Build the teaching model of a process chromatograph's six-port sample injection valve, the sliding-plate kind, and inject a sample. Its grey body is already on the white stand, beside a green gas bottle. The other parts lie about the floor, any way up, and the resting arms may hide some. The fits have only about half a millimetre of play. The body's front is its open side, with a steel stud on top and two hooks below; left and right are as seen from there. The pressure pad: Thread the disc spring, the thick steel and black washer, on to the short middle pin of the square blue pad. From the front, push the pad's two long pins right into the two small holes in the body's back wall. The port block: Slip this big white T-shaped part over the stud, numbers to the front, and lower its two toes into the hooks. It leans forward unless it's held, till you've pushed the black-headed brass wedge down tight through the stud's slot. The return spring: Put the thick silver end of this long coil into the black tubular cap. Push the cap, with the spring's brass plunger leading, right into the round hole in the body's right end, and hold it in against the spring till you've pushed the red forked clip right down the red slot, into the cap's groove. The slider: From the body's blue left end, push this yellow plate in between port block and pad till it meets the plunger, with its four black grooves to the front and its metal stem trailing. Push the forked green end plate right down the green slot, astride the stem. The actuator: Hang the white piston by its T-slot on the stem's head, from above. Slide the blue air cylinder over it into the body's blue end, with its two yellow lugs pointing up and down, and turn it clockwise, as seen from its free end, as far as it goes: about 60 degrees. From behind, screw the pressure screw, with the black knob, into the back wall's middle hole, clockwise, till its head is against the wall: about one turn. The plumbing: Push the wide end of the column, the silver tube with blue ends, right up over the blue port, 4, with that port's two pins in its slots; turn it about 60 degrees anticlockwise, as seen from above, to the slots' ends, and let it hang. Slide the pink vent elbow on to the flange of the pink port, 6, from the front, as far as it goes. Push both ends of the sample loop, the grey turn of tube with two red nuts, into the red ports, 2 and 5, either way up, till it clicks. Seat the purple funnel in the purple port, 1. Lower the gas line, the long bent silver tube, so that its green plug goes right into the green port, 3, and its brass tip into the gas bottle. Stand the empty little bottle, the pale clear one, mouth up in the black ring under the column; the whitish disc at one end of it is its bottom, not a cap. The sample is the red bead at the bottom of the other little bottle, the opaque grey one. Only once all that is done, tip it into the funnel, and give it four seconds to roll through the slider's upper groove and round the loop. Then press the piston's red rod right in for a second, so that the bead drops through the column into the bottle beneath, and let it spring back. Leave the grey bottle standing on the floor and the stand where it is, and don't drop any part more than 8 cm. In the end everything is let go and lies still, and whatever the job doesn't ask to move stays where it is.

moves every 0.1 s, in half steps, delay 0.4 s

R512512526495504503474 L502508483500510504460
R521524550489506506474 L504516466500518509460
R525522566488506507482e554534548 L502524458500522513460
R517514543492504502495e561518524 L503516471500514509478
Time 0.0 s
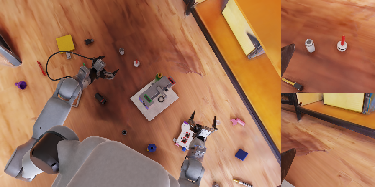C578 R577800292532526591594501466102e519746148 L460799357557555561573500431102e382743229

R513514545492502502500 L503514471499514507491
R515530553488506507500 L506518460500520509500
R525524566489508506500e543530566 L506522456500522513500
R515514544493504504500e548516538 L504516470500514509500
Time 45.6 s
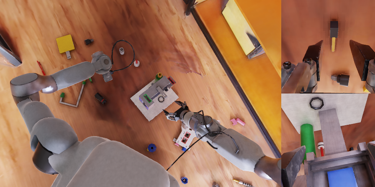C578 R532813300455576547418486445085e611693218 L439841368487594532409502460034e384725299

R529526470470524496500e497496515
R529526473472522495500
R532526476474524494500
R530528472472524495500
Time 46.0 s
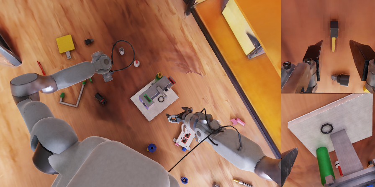C578 R539819294466586537409479465097e611692218 L439841368488594532409502460034e384725299

R530528472472524495500
R531526474472524495500
R531526474470524496500
R532528476472524495500e489498538
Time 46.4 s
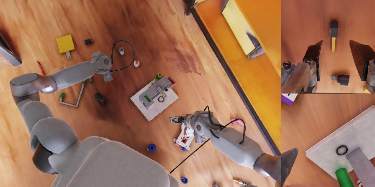C578 R545824286474594523404476487097e610693220 L439841368488594532409502460034e384725299

R534528475472524495500e486496542
R539528472471524493500
R542530473471524493500
R535530472472524495500
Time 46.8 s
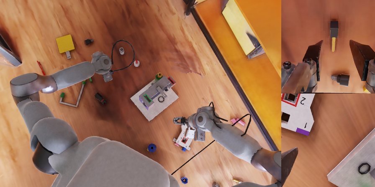C578 R550830280479598506403478510097e608695224 L439841368488594532409502460034e384725299

R533528473475522496500e480502543
R529524478479518495500e480498543
R530518484481514494500
R518510490489508497500
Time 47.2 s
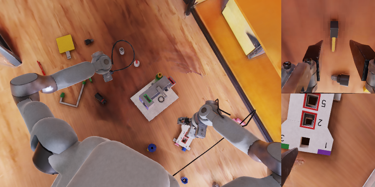C578 R557835273481598489406486532097e606695231 L439841368488594532409502460034e384725299

R512510493492506498500
R509510488490506499500e487498523
R510510490490506499500e485496526
R512508493492506498500
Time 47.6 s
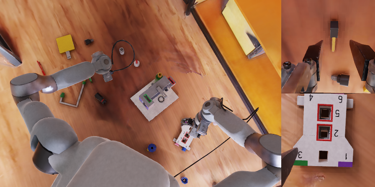C578 R562839269481595477411493545097e602696237 L439841368488594532409502460034e384725299

R514508492492506498500
R510508490492506498500
R507506492492506498500
R503504496e489498517
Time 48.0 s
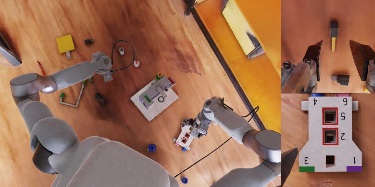C578 R563841267481594472413497550098e600697241 L439841368488594532409502460034e384725299

Re492494515
hold
R502500504
R500500504
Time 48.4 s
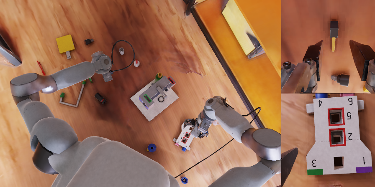C578 R565842265480593468416501554098e599698242 L439841368488594532409502460034e384725299

R499498503
R497498504
hold
hold
